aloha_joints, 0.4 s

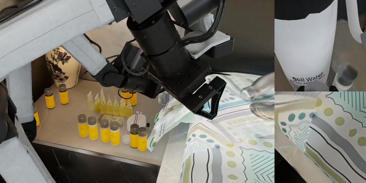R joints -12 76 99 -83 -7 -11, 276 -185 315, 51 2 -86, 3 -100 0, 98. L joints -2 99 45 22 -13 -11, 458 175 93, 84 20 -50, 26 -97 4, 19. Camera -34 -539 615, 42 74 -53, 87 -49 0
[-0.029, 1.724, 0.790, 0.389, -0.222, -0.184, 0.19, -0.206, 1.324, 1.726, -1.448, -0.120, -0.197, 1.00]

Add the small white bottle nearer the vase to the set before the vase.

[-0.074, 1.488, 0.840, 0.090, -0.398, -0.298, 0.07, -0.206, 1.324, 1.726, -1.448, -0.120, -0.197, 1.00]
